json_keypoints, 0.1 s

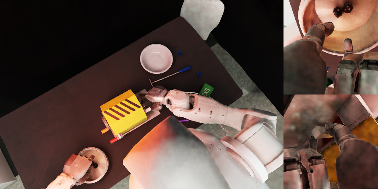R 363 -104 27, 10 48 -87, -97 23 2, 26, tips -52 -76 196, -49 -109 197, -28 -77 96, -8 -81 89, 10 -88 81. L 280 267 97, 0 0 -100, 72 -69 0, 31, tips -52 73 195, -51 112 195, -29 79 95, -10 81 92, 9 87 81. Camera 188 45 1038, 22 -17 -96, -61 -79 0
{"right": {"points": [351.1, -162.0, 131.1, 384.7, -109.1, 26.3, 340.4, -98.8, 27.1], "thumb": [-51.8, -75.6, 196.3], "index": [-48.8, -109.0, 196.7], "middle": [-28.1, -76.6, 96.2], "ring": [-7.9, -81.0, 89.3], "little": [9.6, -88.3, 80.6]}, "left": {"points": [280.1, 266.2, 217.2, 298.7, 249.2, 97.2, 262.1, 284.3, 97.3], "thumb": [-52.4, 73.5, 195.2], "index": [-51.4, 112.1, 195.2], "middle": [-28.7, 78.6, 95.1], "ring": [-9.7, 80.8, 91.5], "little": [8.7, 87.4, 81.4]}}

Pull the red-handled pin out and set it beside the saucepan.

{"right": {"points": [350.3, -167.1, 133.2, 385.2, -114.5, 28.3, 338.2, -103.6, 29.2], "thumb": [-51.6, -76.1, 196.1], "index": [-48.6, -108.6, 196.6]}, "left": {"points": [280.3, 266.4, 217.3, 299.8, 248.6, 97.3, 261.5, 285.2, 97.4], "thumb": [-52.0, 74.4, 194.9], "index": [-51.4, 112.0, 195.2]}}
